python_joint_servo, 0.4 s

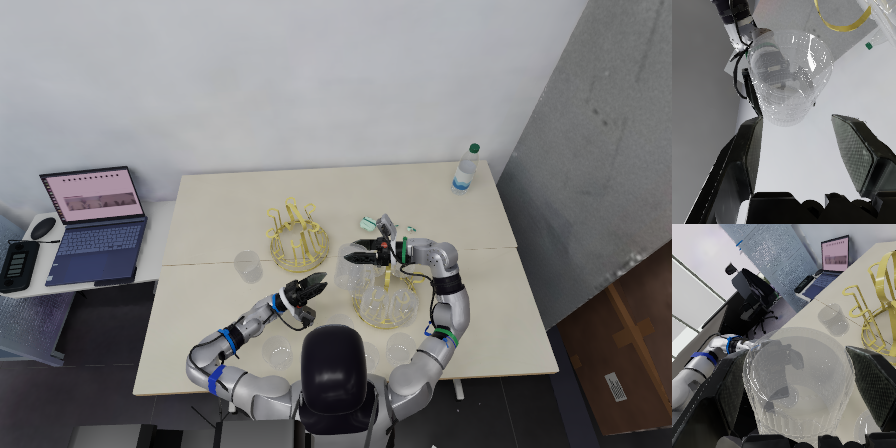R joints -80 -57 21 23 94 74 37, 328 -49 310, 17 97 -17, 76 -25 -60, 70. L joints -57 74 -68 -18 59 9 43, 285 27 248, 29 -90 32, 79 3 -62, 49. Camera -129 -6 1128, 55 -1 -83, -6 -100 -3
right.servo_j([-1.391, -1.000, 0.360, 0.394, 1.639, 1.289, 0.645])
right.gripper.move(0.070)
left.servo_j([-0.989, 1.290, -1.188, -0.309, 1.028, 0.152, 0.748])
left.gripper.move(0.049)

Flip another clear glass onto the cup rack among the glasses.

right.servo_j([-1.279, -1.135, 0.252, 0.249, 1.672, 1.223, 0.628])
right.gripper.move(0.055)
left.servo_j([-0.912, 1.309, -1.152, -0.362, 0.826, 0.275, 0.638])
left.gripper.move(0.032)
